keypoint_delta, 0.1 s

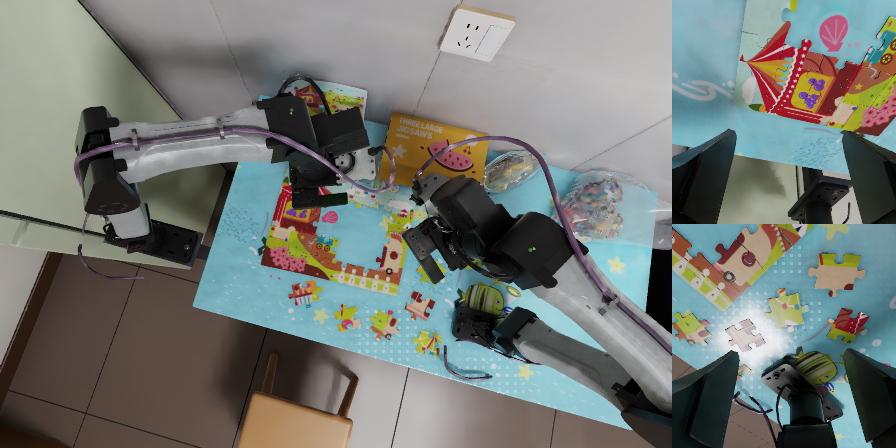R 199 681 79, -20 95 22, 81 3 59, 86. L -56 717 219, 16 99 -1, 5 -2 -100, 87. Camera 832, 0 98 18, 100 0 0

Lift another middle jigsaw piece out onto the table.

R511483521497501513510496510 L529518490474505501496500501
